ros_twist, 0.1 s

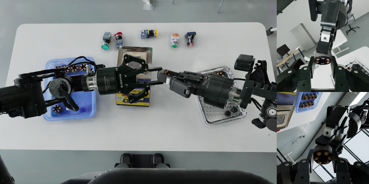R 332 -56 341, 39 86 -32, -51 49 71, 35. L 336 -36 331, 13 -99 0, -84 -11 -54, 34. Camera 135 1 859, 28 3 -96, 2 -100 -3

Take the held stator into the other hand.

right_twist: {linear: {x: 0.003, y: -0.005, z: 0.005}, angular: {x: 0.00, y: 0.00, z: 0.00}}
right_gripper: {position: 0.024}
left_twist: {linear: {x: 0.004, y: -0.001, z: 0.003}, angular: {x: 0.00, y: 0.00, z: 0.00}}
left_gripper: {position: 0.022}
